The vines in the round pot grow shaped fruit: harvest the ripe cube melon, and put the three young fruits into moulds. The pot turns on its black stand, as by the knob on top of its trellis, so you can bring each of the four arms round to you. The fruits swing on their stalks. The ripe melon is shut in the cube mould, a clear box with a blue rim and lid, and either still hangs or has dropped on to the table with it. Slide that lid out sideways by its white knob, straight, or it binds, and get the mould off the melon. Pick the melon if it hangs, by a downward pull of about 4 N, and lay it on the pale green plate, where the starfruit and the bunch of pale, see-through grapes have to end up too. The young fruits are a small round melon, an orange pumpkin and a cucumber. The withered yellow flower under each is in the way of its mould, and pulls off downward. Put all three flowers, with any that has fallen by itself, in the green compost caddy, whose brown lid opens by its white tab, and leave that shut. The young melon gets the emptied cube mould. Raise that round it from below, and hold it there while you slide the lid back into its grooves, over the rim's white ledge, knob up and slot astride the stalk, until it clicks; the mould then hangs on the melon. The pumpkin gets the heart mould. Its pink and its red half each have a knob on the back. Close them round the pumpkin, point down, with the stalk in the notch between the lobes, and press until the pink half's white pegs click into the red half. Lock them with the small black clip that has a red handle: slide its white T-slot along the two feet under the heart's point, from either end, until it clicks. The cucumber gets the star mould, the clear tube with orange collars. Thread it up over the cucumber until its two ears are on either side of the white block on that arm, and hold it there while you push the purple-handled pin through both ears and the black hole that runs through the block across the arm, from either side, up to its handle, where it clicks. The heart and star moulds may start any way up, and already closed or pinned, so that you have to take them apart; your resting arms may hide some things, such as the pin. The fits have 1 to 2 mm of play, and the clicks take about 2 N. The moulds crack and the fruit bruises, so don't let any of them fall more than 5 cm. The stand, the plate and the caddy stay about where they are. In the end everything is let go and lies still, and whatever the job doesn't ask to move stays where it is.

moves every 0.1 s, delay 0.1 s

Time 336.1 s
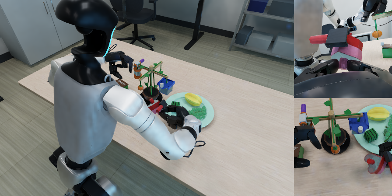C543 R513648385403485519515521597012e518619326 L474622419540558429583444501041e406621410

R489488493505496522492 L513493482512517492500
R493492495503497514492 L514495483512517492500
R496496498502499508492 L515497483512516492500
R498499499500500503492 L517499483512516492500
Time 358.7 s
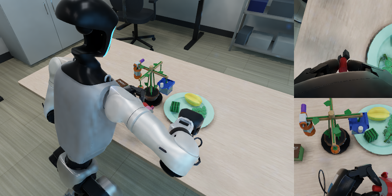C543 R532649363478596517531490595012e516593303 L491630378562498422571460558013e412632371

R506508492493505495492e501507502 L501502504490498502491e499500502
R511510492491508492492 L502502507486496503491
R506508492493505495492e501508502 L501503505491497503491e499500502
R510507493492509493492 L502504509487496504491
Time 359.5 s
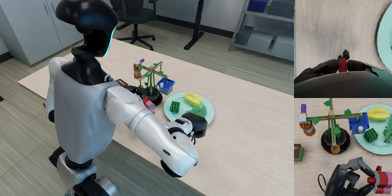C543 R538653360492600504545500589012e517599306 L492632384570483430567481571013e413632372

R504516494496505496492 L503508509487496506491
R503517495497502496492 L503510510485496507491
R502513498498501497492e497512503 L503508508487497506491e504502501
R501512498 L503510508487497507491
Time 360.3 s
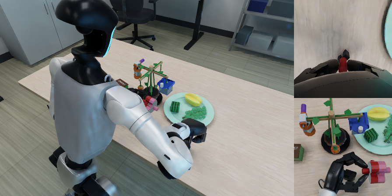C543 R540661358497600499551502586012e516607308 L495637390578475443561510579013e417634373

L502512506485498509491
Re500500500 L502509504488498507491e505502501
L501510503488498508491
L501507501492499506491
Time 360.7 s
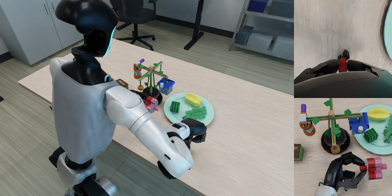C543 R540661359497600499550502586012e516607308 L495641392582475449556526578013e419634373

Re499500499 L501504500494499503491e501501503
L500505500493500504491
Re499500499 L500504499494500503491e500501505
L501507500492500505491
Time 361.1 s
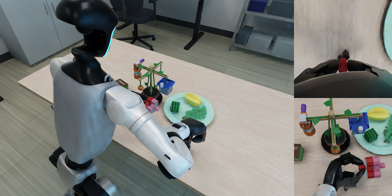C543 R540661359498600499550502587012e516607308 L496642393585476452553534577013e420635375

L501507501492500506491
L500507500492500505491
Re500499499 L499505499495500503491e501500501
L500505498494500504491
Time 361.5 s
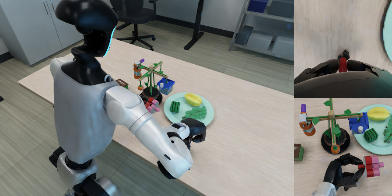C543 R540661359498600500550501587012e516607308 L496644394586477455551543575013e421635376

Re500499500 L500505498495500504491e501501503
L500506498492500506491
Re500499499 L499504498494501504491e501501504
L500506499492501505491
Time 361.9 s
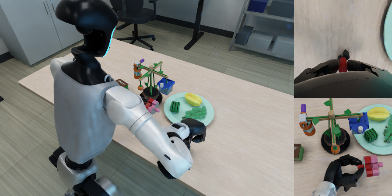C543 R540661359498600499550501587012e516607308 L496646394588479457548549573013e422636376

L500504498494501504491
L500504498495500503491
L499503497497501501491
L500501498
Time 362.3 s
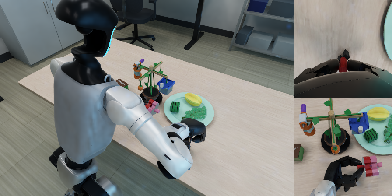C543 R540661359498600499550501587012e516607308 L496647395589480458545555570013e423636377

L500501498
hold
hold
L500500498
hold
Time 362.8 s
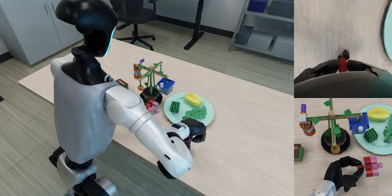C543 R540661359498600499550501587012e516607308 L496647394588480458546556569013e423636377

hold
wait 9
R500500500500500500526
R500500500500500500526
R500500500500500500520
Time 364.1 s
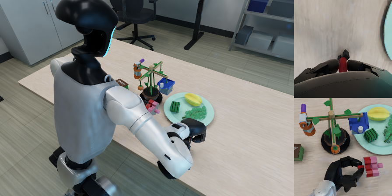C543 R540661359498600499550502587015e516607308 L496647394588479458546556569013e423636377

R501499500500500500513
R501499500500500500509
R500499500501500500507
R500499501501500500506
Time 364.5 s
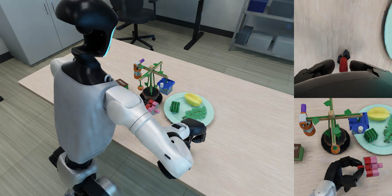C543 R540661359498600499550502587026e516607308 L496647394588479458546556569013e423636377

R500499501501500500505
R501499501501500500505
R501499501501500500505
R501499501500500500505
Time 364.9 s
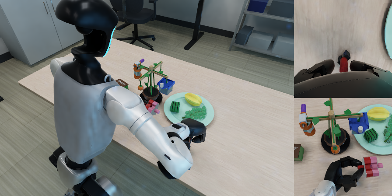C543 R539661359497600499550502587027e516607308 L496647394588479458546556569013e423636377

R501499500500500499505
R501500500500500499505
R501492500
R501486500
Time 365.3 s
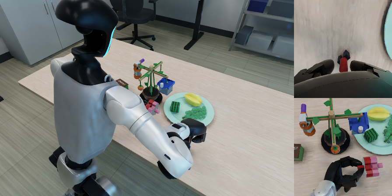C543 R540661359497600499550502587027e516606308 L496647394588479458546556569013e423636377

R497476505502501503500
R493472509504503508500
R487477514506505514500
R483484516508506517500
